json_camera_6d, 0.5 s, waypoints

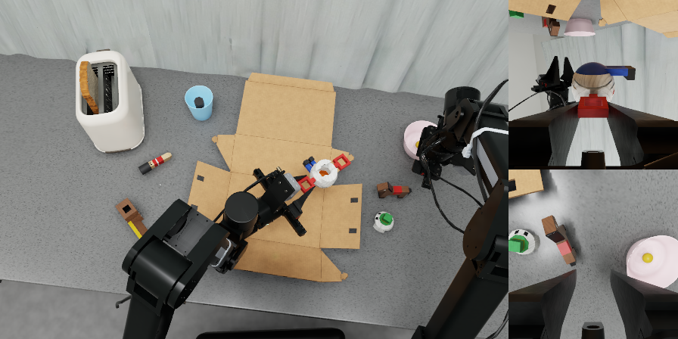R 383 -18 905, -5 29 96, 36 -89 29, 38. L 113 32 837, 81 -47 35, -57 -76 31, 29. Camera 956, 1 -40 -92
{"right": {"position": [0.383, -0.018, 0.905], "rotation": [-0.931, -0.361, 0.059, 0.362, -0.887, 0.287], "gripper": 0.038}, "left": {"position": [0.113, 0.032, 0.837], "rotation": [-0.121, 0.449, 0.885, -0.568, -0.763, 0.309], "gripper": 0.029}}

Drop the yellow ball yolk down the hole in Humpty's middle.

{"right": {"position": [0.443, -0.076, 0.980], "rotation": [-0.998, -0.067, 0.001, 0.066, -0.973, 0.219], "gripper": 0.038}, "left": {"position": [0.107, 0.027, 0.834], "rotation": [-0.081, 0.421, 0.903, -0.507, -0.798, 0.326], "gripper": 0.000}}
